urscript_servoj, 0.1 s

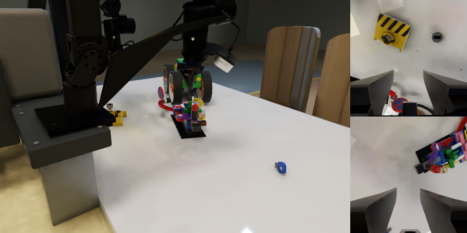R joints -7 89 50 -41 -15 44, 285 -244 216, 16 26 -95, 76 59 29, 31. L joints -4 102 55 -42 14 10, 276 190 169, -6 -21 -98, 25 94 -21, 46. Camera -146 -737 383, 56 74 -37, 79 -61 0
servoj([-0.1257, 1.5566, 0.8763, -0.7196, -0.2617, 0.7744]) # right
rq_move(162) # right
servoj([-0.0695, 1.7838, 0.9622, -0.7399, 0.2358, 0.1805]) # left
rq_move(118) # left

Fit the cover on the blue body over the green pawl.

servoj([-0.1186, 1.3585, 0.7106, -0.5930, -0.1504, 0.7361]) # right
rq_move(161) # right
servoj([-0.1125, 1.8976, 1.0377, -0.7964, 0.2601, -0.0184]) # left
rq_move(112) # left
